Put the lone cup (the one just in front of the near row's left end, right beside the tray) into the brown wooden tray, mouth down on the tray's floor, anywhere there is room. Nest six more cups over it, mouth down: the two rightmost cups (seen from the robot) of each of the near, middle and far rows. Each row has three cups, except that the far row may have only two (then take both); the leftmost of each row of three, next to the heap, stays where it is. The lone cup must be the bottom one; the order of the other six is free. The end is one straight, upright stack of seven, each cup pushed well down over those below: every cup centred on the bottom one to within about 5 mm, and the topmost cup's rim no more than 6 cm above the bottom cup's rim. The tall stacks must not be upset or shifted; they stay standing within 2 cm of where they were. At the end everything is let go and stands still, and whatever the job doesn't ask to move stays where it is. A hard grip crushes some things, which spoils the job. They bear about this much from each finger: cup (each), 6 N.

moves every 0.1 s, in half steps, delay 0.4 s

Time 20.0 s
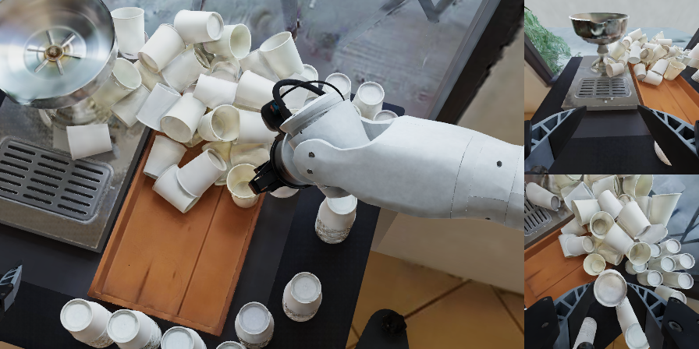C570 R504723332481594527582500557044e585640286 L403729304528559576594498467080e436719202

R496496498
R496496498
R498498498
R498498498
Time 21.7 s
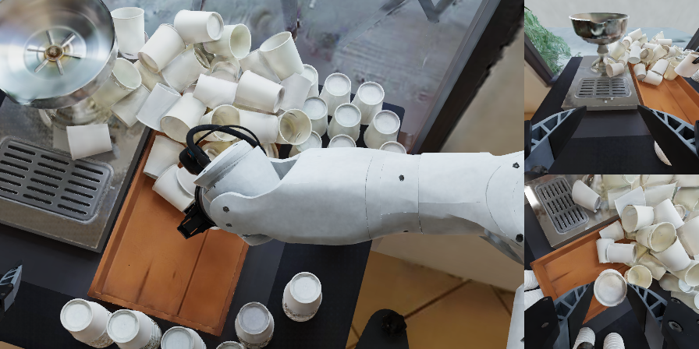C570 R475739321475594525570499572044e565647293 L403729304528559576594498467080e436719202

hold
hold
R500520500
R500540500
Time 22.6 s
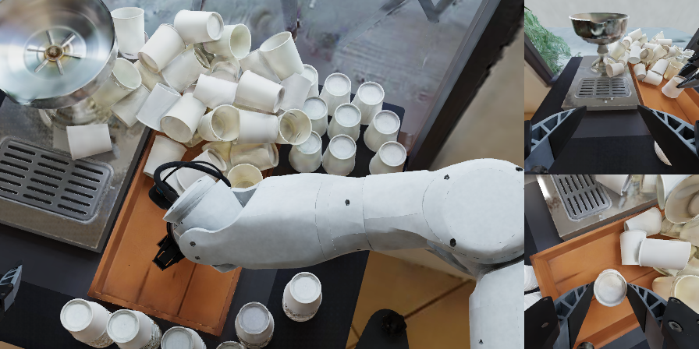C570 R470750317475594523567500575044e556656294 L403729304528559576594498467080e436719202

hold
hold
hold
hold
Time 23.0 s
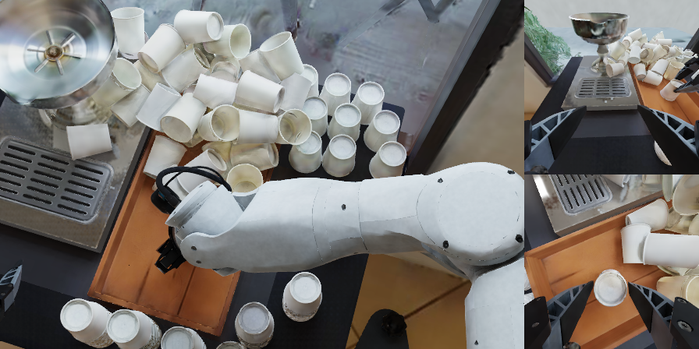C570 R470753317474594523567500574054e556658294 L403729304528559576594498467080e436719202

R500470500
R502440500
R523422518
R548424529
R566430537
R571436539
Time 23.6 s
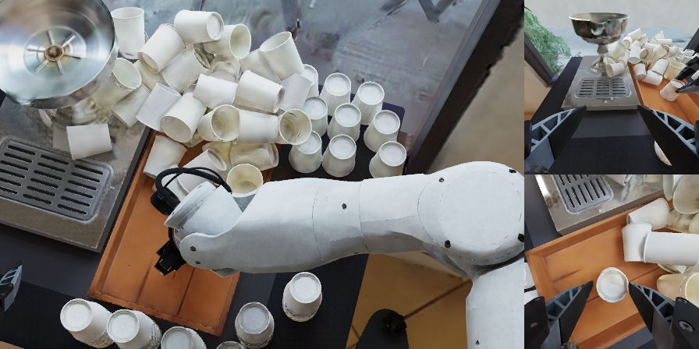C570 R470748315475594522567500575055e558655294 L403729304528559576594498467080e436719202

R573440539
R573440539
R544462527
R517482515
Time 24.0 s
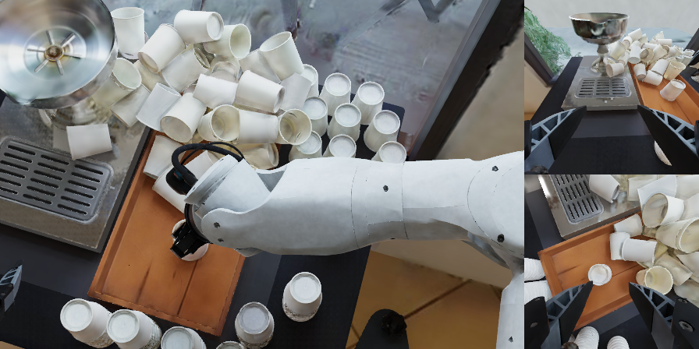C570 R481735320475594522566500575055e568647292 L403729304528559576594498467080e436719202

R500496502
R500496500
hold
hold
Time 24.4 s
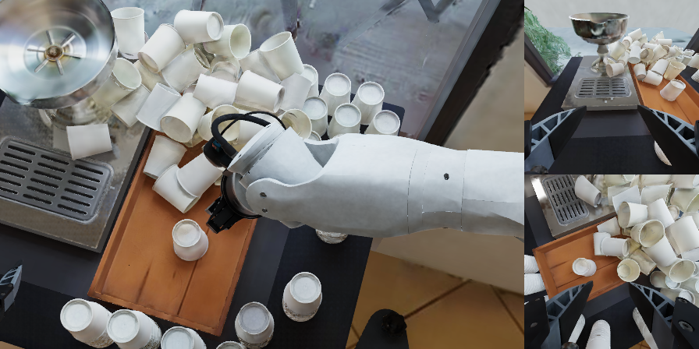C570 R490728325475594523567500574055e577643290 L403729304528559576594498467080e436719202

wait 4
R511504513500504502500e512504497
R547512545503514508500e541518489
R598528583507530513500e576532475
R657548603507544513500e603544457
R701564602509548511500e614550440
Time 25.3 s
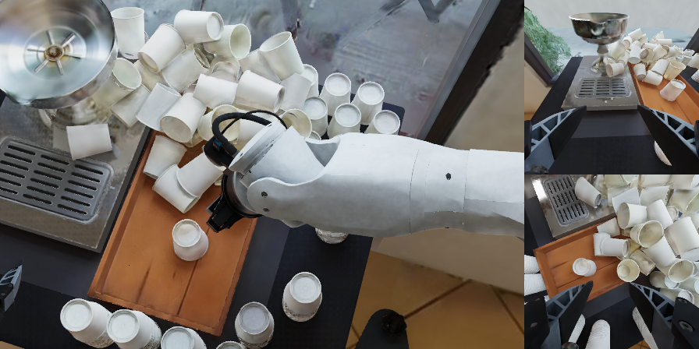C570 R490728325474594523567500574055e580644289 L403729304528559576594498467080e436719202

R727572582510548507500e613548426
R727572552508544503500e600540419
R697560526506534498500e577530427
R632542507502522498500e548518449
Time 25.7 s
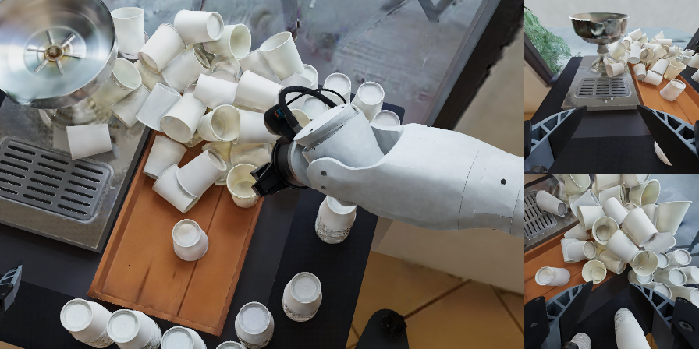C570 R515734344472589537582502557055e594649282 L403729304528559576594498467080e436719202

R560522498500510498500e520508477
R516508497
hold
hold
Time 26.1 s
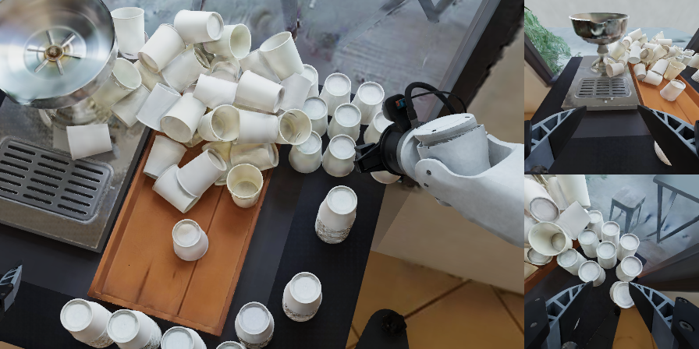C570 R552745352481586547593500537055e609655271 L403729304528559576594498467080e436719202

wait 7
R500516500
R500532500
R500540498
R498536498
R498528500
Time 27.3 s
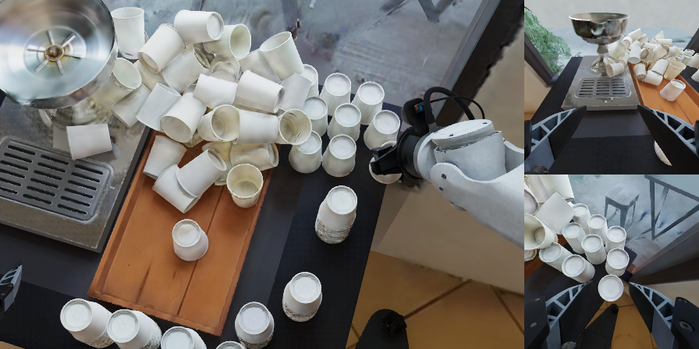C570 R554746352482586547593500536055e611657269 L403729304528559576594498467080e436719202

R498524500
R498514500500500502488
R498506500500500502488
R498500500500500500492
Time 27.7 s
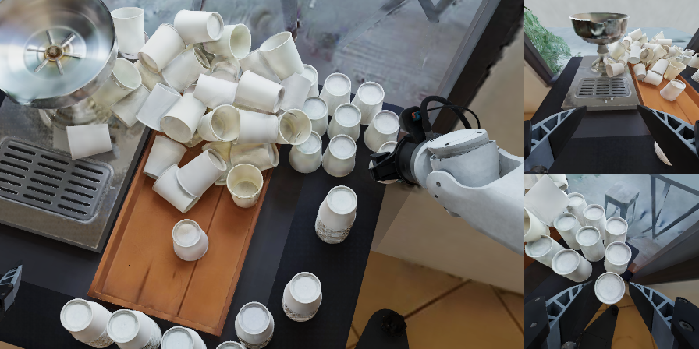C570 R554753351483587547593500535055e610659270 L403729304528559576594498467080e436719202

hold
hold
hold
R498464502
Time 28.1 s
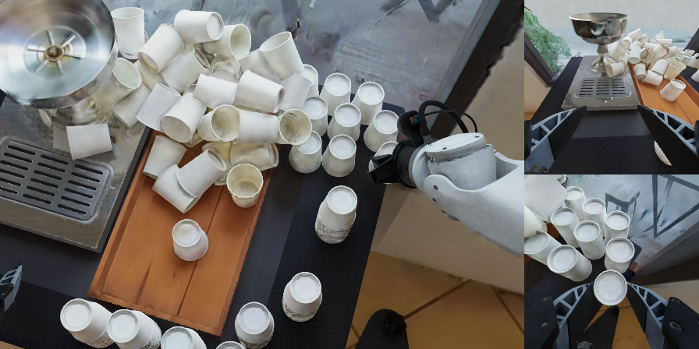C570 R554755351482586547594500535044e609659270 L403729304528559576594498467080e436719202

R498428502
R501394508
R503386508
R480394499
R457404489
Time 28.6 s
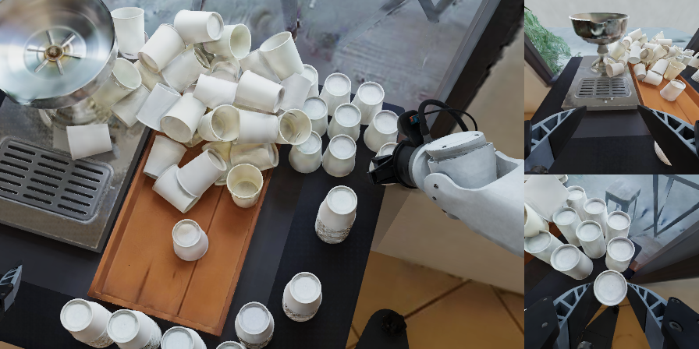C570 R553750350482587546593500536044e610657269 L403729304528559576594498467080e436719202

R431418477
R422428474
R414434470
R414436470
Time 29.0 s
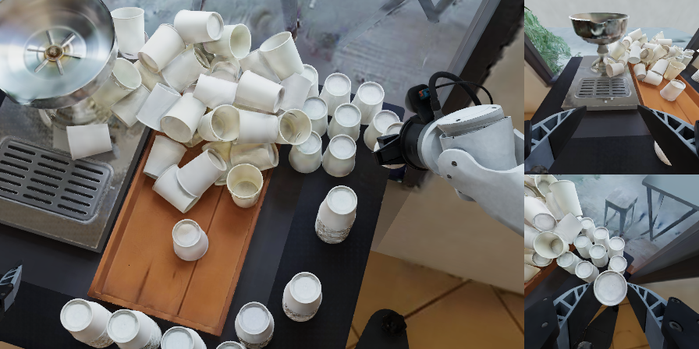C570 R550730349483587546594500535044e612651267 L403729304528559576594498467080e436719202

R445458484
R478482496
hold
hold
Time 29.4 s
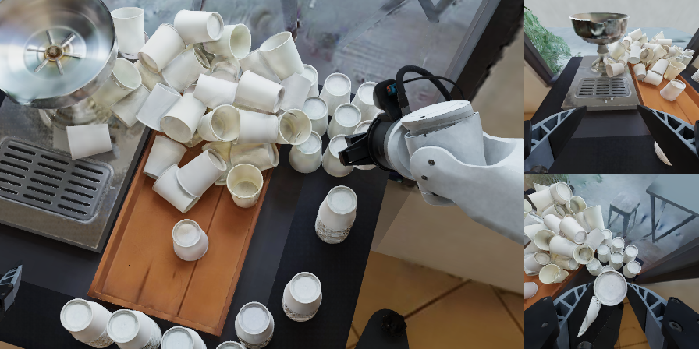C570 R535717343483587546594500534044e610647270 L403729304528559576594498467080e436719202

hold
R486502499500498500500e491498507
R448512494500490498500e470498528
R395528483500478498500e440498552
R350542463498468498500e413500570
R322552441498460498500e389504574
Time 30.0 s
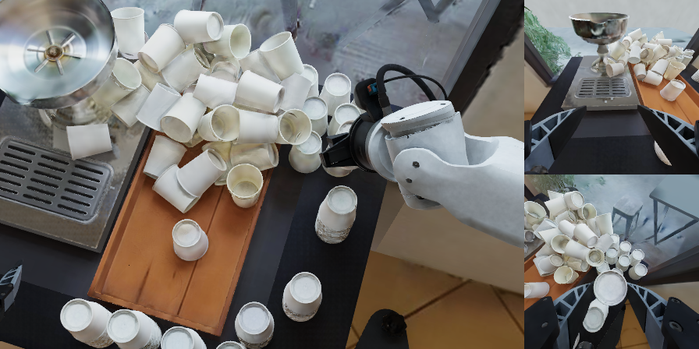C570 R531715342482586547593500536044e605646274 L403729304528559576594498467080e436719202

R309556422500458498500e375508569
R314556405498458500500e368512557
R333550398498460500500e377514542
R370540413498468500500e400512525
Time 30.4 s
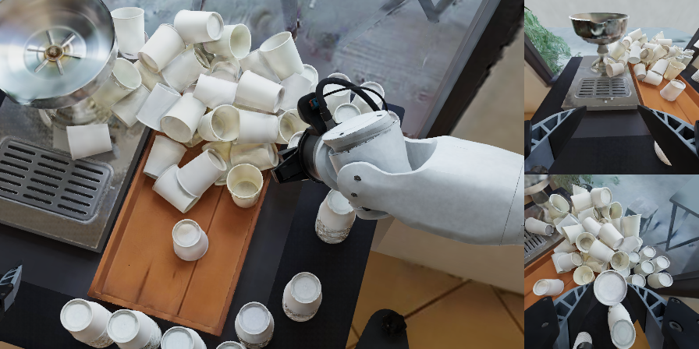C570 R506722337474586543585499552044e592646283 L403729304528559576594498467080e436719202

R418526438498478502500e435508513
R466512472500490500500e472504504
R492504493
hold
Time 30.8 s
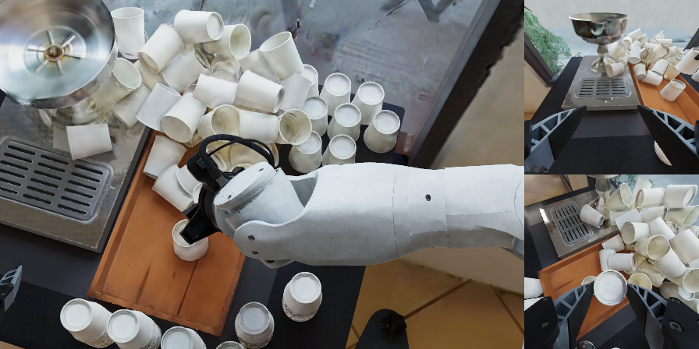C570 R474731320464587535570500572044e572647292 L403729304528559576594498467080e436719202

hold
hold
hold
R500526500
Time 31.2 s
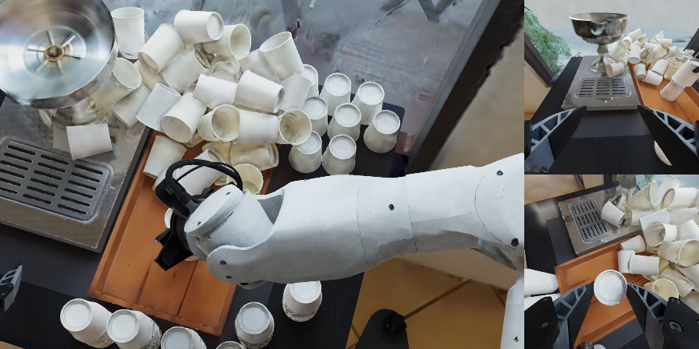C570 R470732316463587533567500575044e566648293 L403729304528559576594498467080e436719202

R500548500
R500564494
R498564494
R500554494
R500544494
R498532496
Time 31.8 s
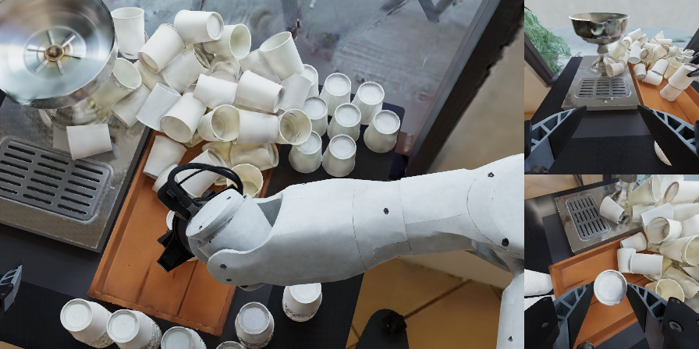C570 R470739317463586534567499575044e565652293 L403729304528559576594498467080e436719202

R498528496
R498516498500500502511
R500506498500500500511
R500500498498500500507
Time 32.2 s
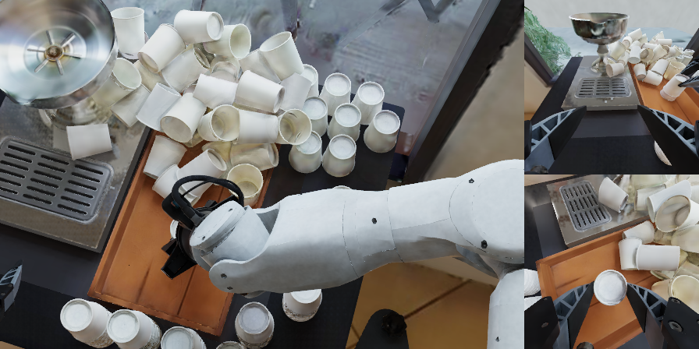C570 R470748317463587534567499575044e563656293 L403729304528559576594498467080e436719202

hold
hold
hold
R502468502
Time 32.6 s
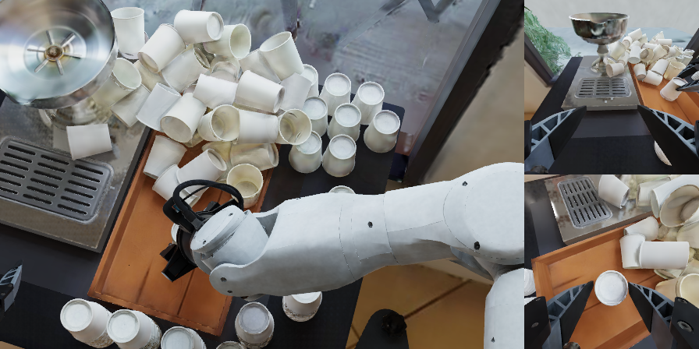C570 R470750316463587533567500575054e563658293 L403729304528559576594498467080e436719202

R502438502
R525424510
R551428516
R573434521
R577438523
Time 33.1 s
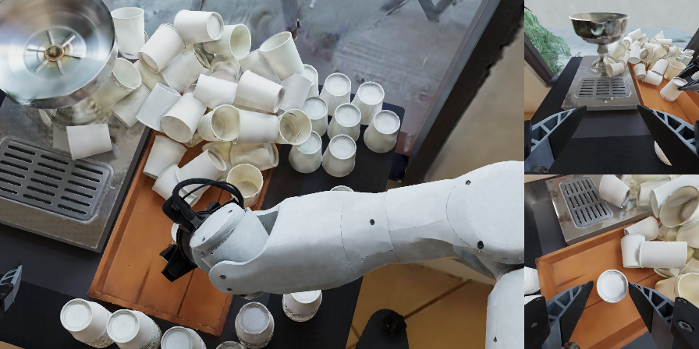C570 R470745316463587532566501575054e565655293 L403729304528559576594498467080e436719202

R579442522
R579444522
R549464515
R519484511
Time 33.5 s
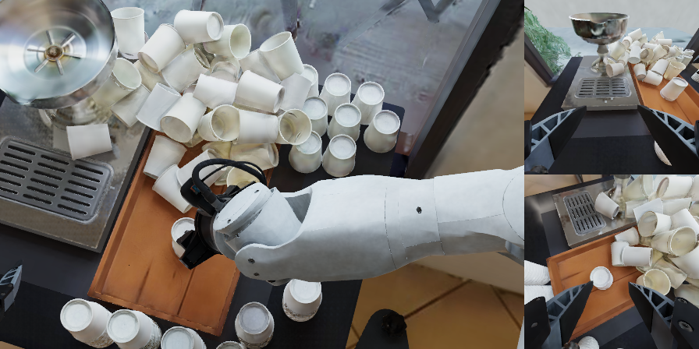C570 R481732318463587532566500575054e576647290 L403729304528559576594498467080e436719202

hold
hold
hold
R509504517500502502500e508506499
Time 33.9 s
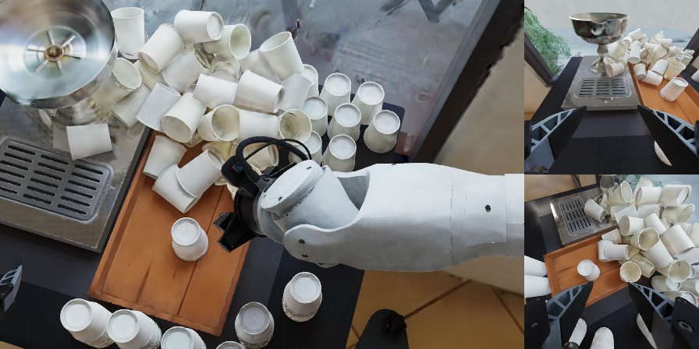C570 R491725321463587533567500574054e587642286 L403729304528559576594498467080e436719202

R537516567500508504500e523520492
R590536625500518502500e539538485
R648558651496528498500e550548477
R689574638493530491500e552550472
R691576602491528489500e546544471
R641556554491522491500e531528480
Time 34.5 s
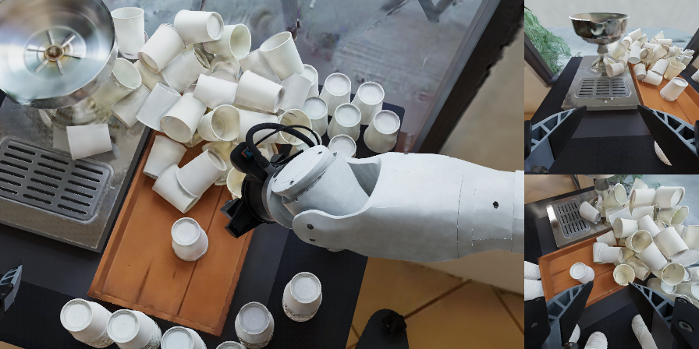C570 R498728333462586535569501572054e591645285 L403729304528559576594498467080e436719202

R565528517494510498500e515512491
R514508503
hold
R504502500
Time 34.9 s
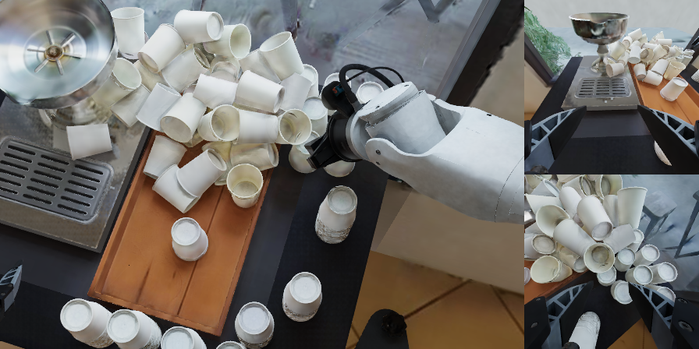C570 R532740354474590536581500559054e598652281 L403729304528559576594498467080e436719202

R504502500
R502502500
hold
hold
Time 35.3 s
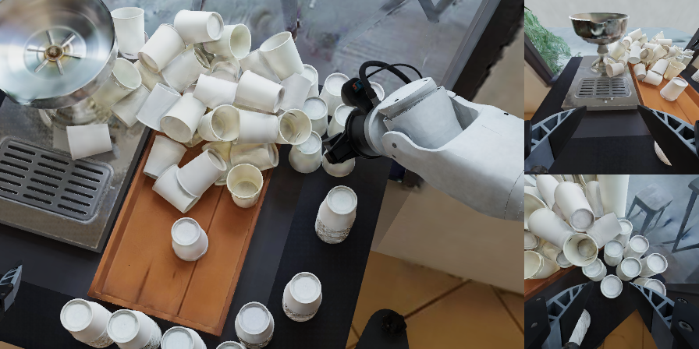C570 R533741355474590536581500559054e599654280 L403729304528559576594498467080e436719202

R502526500
R502550500
R498562494
R494556494
R494544496
R496536496
R496520498500500500488
R496508498500500500488
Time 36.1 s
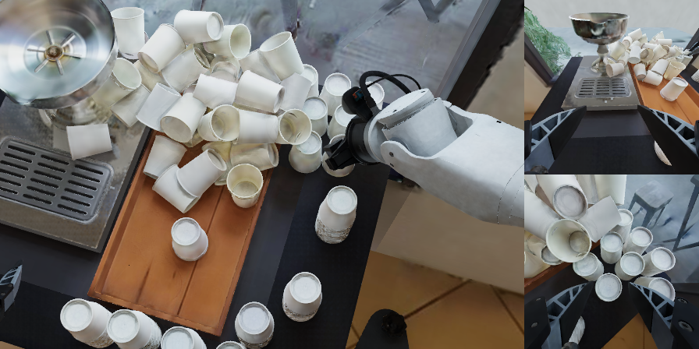C570 R534751355474589536581500558054e598657281 L403729304528559576594498467080e436719202

R498500500500500500493
hold
hold
hold
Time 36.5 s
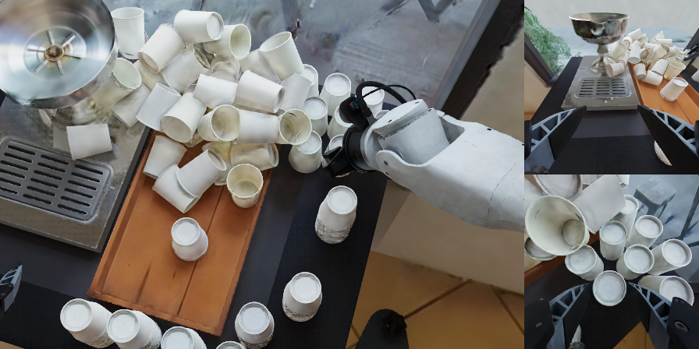C570 R534755355474590536581500558044e596659281 L403729304528559576594498467080e436719202

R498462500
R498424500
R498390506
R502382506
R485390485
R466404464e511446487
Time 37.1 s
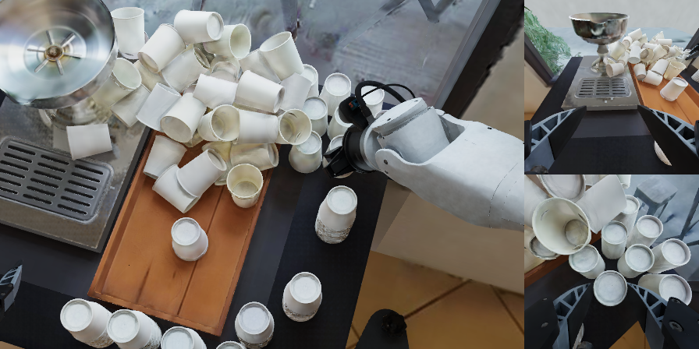C570 R533749354474590535581501558044e598657281 L403729304528559576594498467080e436719202

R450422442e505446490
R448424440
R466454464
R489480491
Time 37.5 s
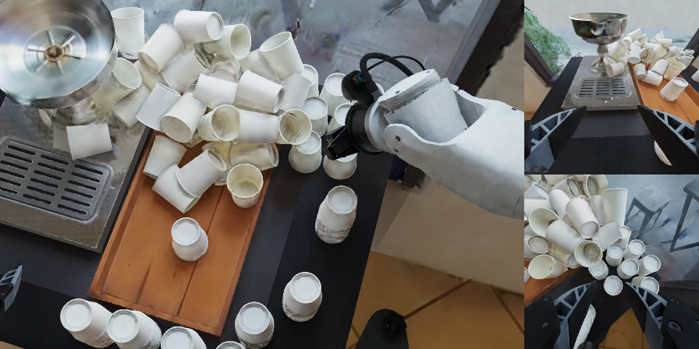C570 R530730349474590535582501558043e601648278 L403729304528559576594498467080e436719202

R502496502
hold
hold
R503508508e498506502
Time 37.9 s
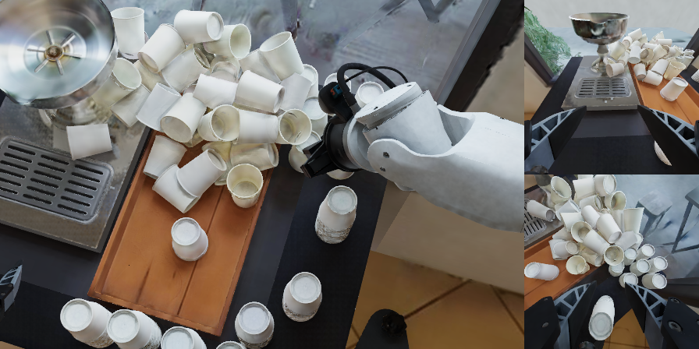C570 R523720342474590536581500558043e601643277 L403729304528559576594498467080e436719202

R512534529e495522508
R523570548500502502500e491542513
R535602551e489558515
R541618541e489564513
R540610525496500498500e489558509
R530578508e494540506
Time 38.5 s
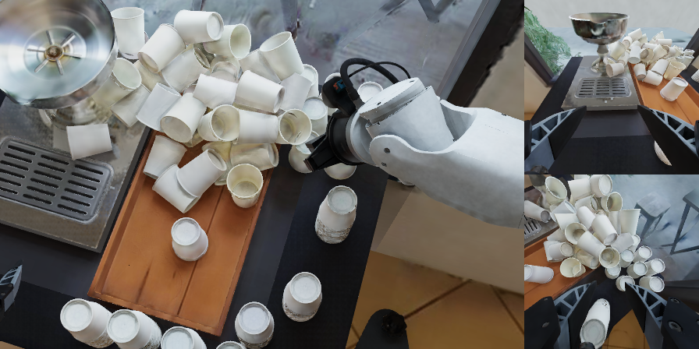C570 R525726348473589537581500558043e601646278 L403729304528559576594498467080e436719202

R510536499e496520502
R498510498
R496500500
hold
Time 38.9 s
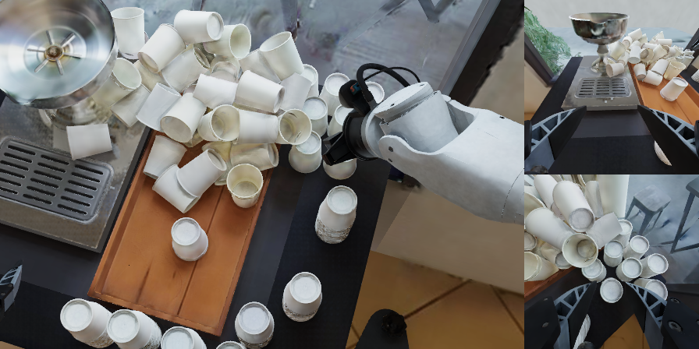C570 R533745355475590537582499558043e599655280 L403729304528559576594498467080e436719202

hold
R498514496498498500512
R501526492498498500512
R503528490500500500507
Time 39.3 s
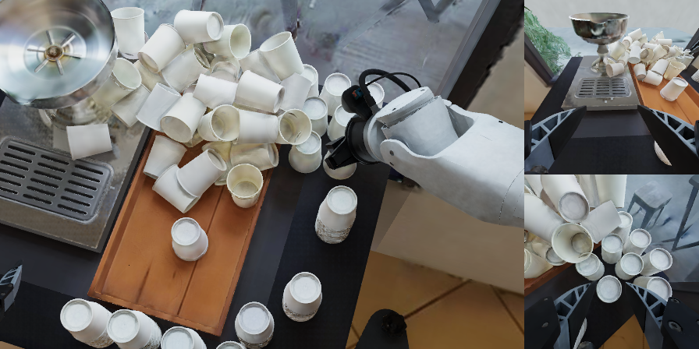C570 R534746355475590536582500558043e599657280 L403729304528559576594498467080e436719202

R503524492
R502522496
R502520498
R500516498
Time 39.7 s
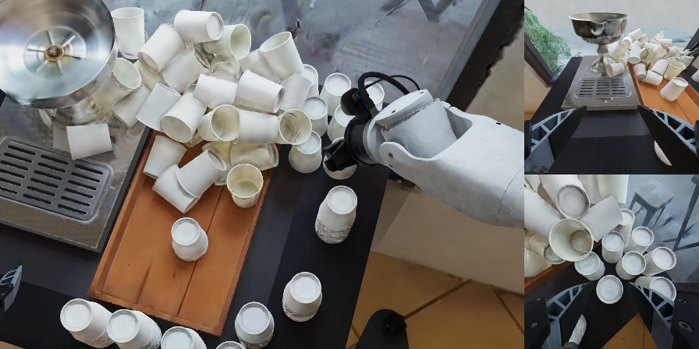C570 R533749354474590536581500558054e599658280 L403729304528559576594498467080e436719202

R500510496
R500510496
R500512498
R500514498
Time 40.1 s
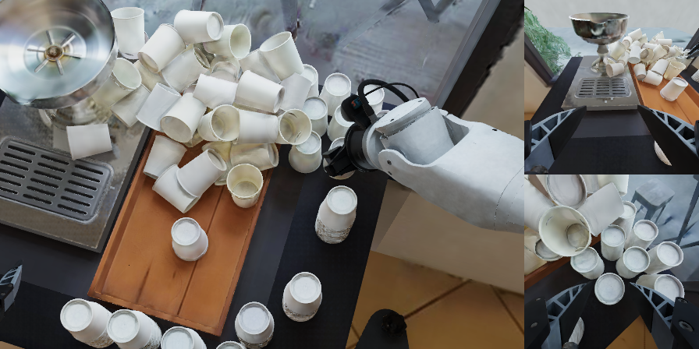C570 R534752354474590536581500558054e598659280 L403729304528559576594498467080e436719202

R500512498
R498508498
R500506498498500500488
R500504498498500500488
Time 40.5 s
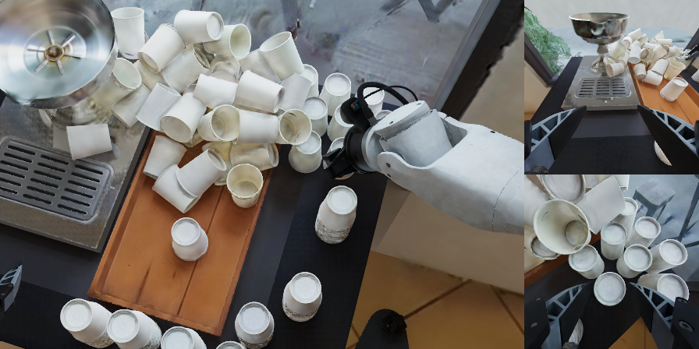C570 R534754354474590536581500558054e598660280 L403729304528559576594498467080e436719202

R500502498500500500493
hold
hold
hold
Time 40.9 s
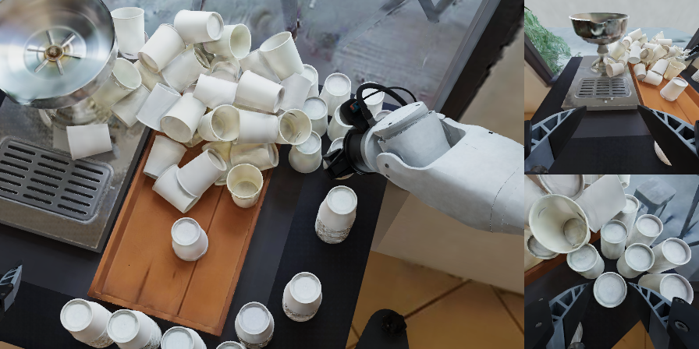C570 R534755354474590536581500558044e598660280 L403729304528559576594498467080e436719202

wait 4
R502464498
R502426500
R497390510
R497378512
R479388488
R462398467e509446489
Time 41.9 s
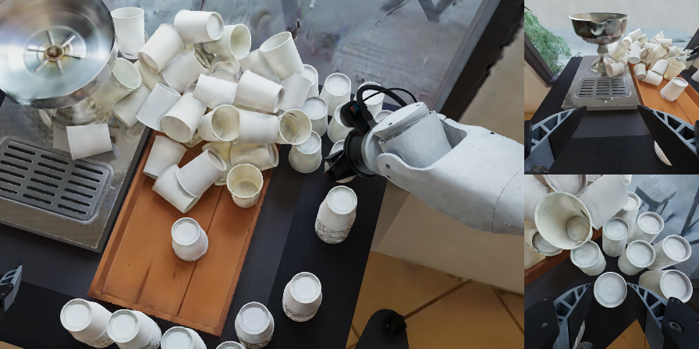C570 R534750352475590534581501558044e599658280 L403729304528559576594498467080e436719202

R446416446e503446492
R444420446
R464450467
R484476493
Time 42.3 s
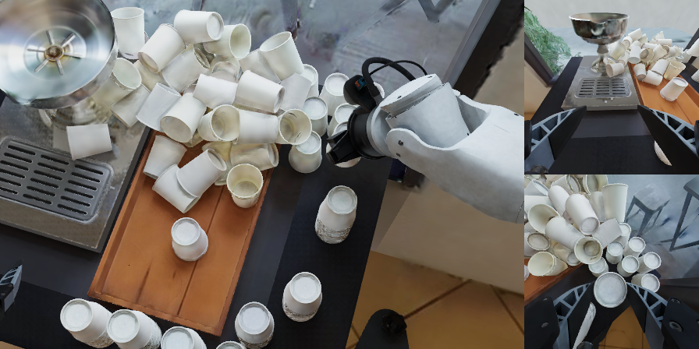C570 R530730348475590534582501558044e602650277 L403729304528559576594498467080e436719202

R498492506
R498494504
R498494504
R498494504
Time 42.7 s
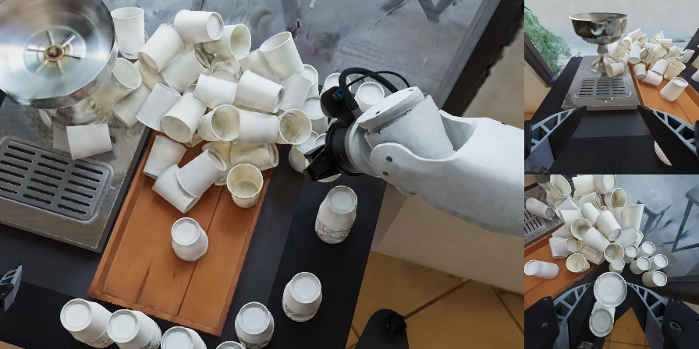C570 R523721340474590535581500558044e603644276 L403729304528559576594498467080e436719202

R498496504
hold
hold
hold
hold
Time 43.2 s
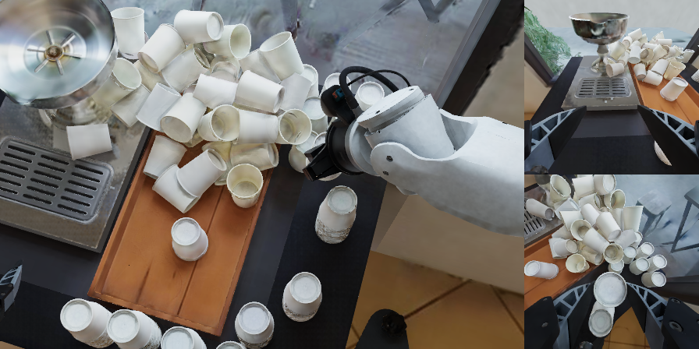C570 R523721341474590536581500558044e602644277 L403729304528559576594498467080e436719202

R484502497500498500500e489498507
R443508490500492500500e466498528
R391518476500486498500e430500549
R347530453500480498500e399504563
R321538427500476498500e377508564
R318540407498476498500e366514555
R335538396498478498500e371516541
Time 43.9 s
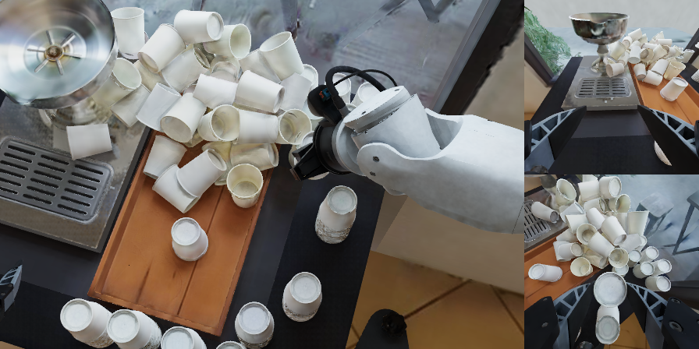C570 R513721340473589536579500561044e595644281 L403729304528559576594498467080e436719202

R368532405498482500500e392514525
R417522432496486500500e431510513
R466512470498494498500e470506504
R494506494
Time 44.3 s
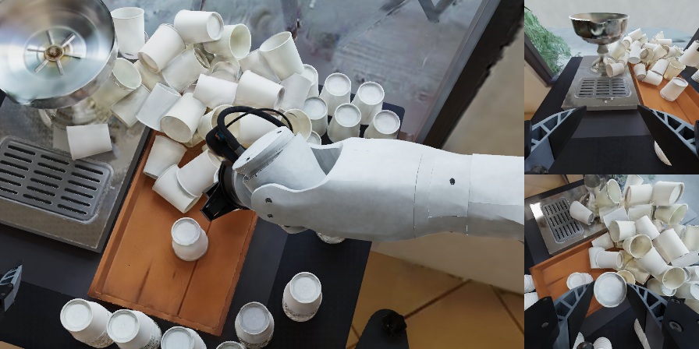C570 R480728325469589532571499571044e575645291 L403729304528559576594498467080e436719202

R500502498
hold
hold
hold
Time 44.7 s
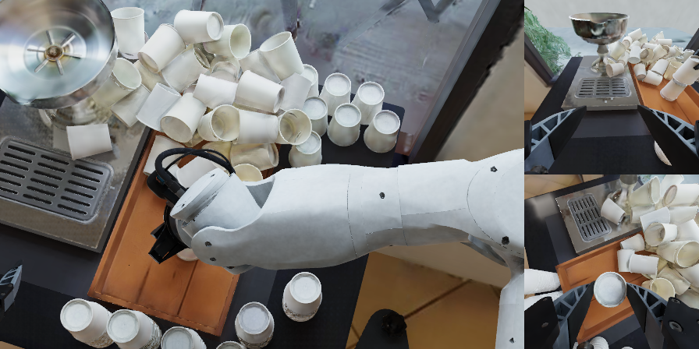C570 R469730317467590529567500575044e563647293 L403729304528559576594498467080e436719202

hold
R502526500
R500550500
R502566494
R500564494
R500554494
R500544494
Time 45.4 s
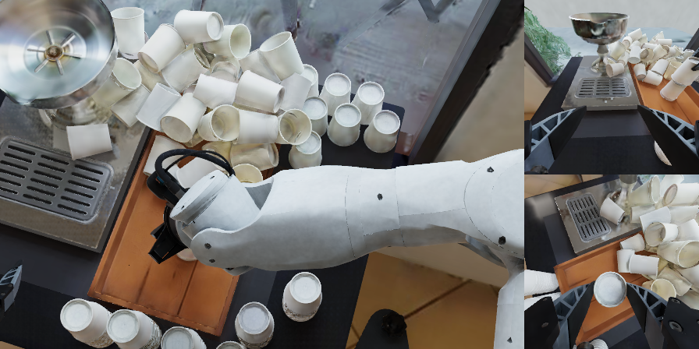C570 R469734318467590530567499574044e563649293 L403729304528559576594498467080e436719202

R500534496
R500528498
R500516498500500500511
R500506496500500500511
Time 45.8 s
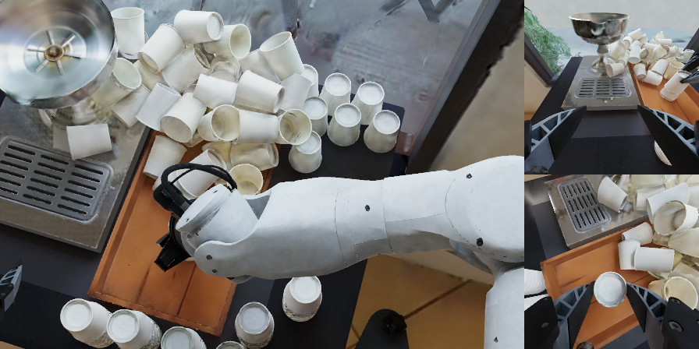C570 R469745317467590530567500574044e561654294 L403729304528559576594498467080e436719202

R500502498500498500507
hold
hold
hold
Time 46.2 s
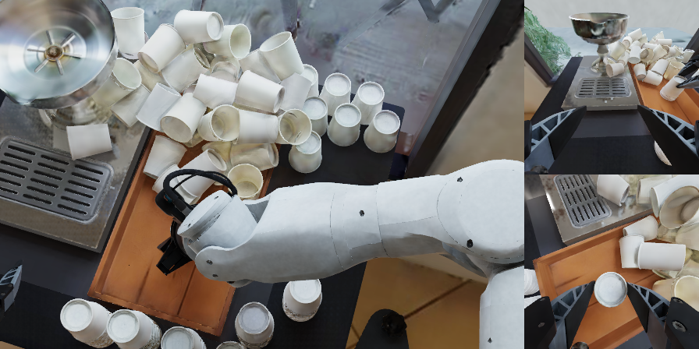C570 R469748317467590530567500574054e560656294 L403729304528559576594498467080e436719202

R502470498
R504440500
R525422512
R551424518
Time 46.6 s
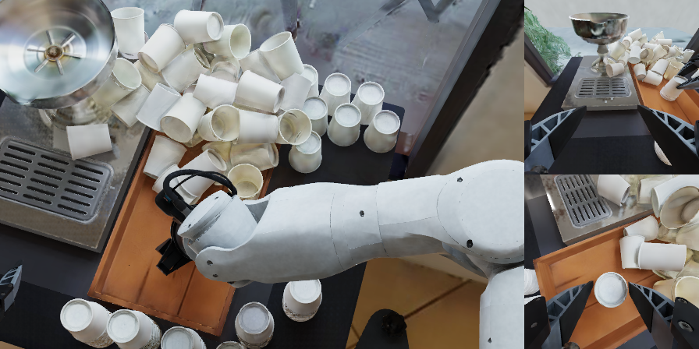C570 R469748317467590530567500575054e561655294 L403729304528559576594498467080e436719202

R571432523
R576436525
R579442524
R577442521
